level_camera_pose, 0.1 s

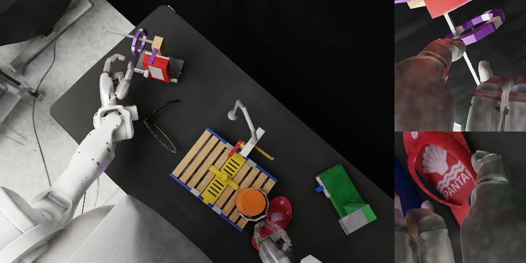R 244 949 -105, 40 67 63, 84 1 -54, 71, tips -52 -58 199, -49 -142 198, -19 -80 96, 0 -82 92, 20 -87 81. L -223 868 416, 63 -5 78, -74 27 62, 26, tips -42 83 195, -40 115 196, -17 78 100, 1 80 93, 21 83 84. Camera 998, 0 98 21, 100 0 0
R561737224540567563584501446071t500500500i500500500m500500500r500500500l500500500 L444717354563495578426527562026t500500500i500500500m500500500r500500500l500500500

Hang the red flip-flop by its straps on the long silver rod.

R562737224540566564585501447077 L444717354563495578426527562028t500501500
